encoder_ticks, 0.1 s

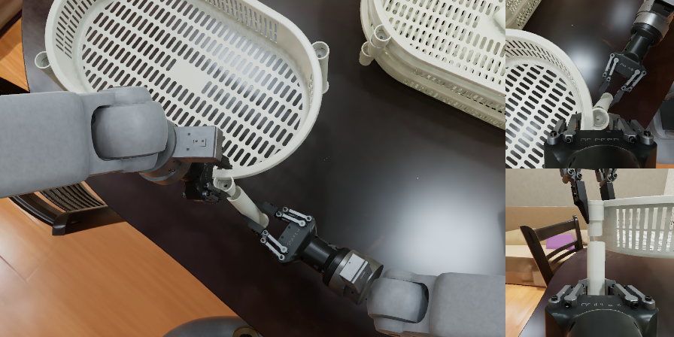R joints -4 38 -99 110 46 28 22, 354 3 125, 51 82 -26, 85 -53 1, 26. L joints -60 -61 117 -114 -84 22 22, 378 34 222, 2 -38 -93, -100 0 -2, 41. Camera 171 -17 1194, 23 1 -97, 6 -100 0
2000,2480,926,3305,2576,2368,2304,26,1362,1355,3375,751,1088,2298,2296,41

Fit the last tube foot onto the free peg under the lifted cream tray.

2031,2464,924,3348,2582,2307,2312,0,1362,1355,3375,751,1088,2298,2296,0
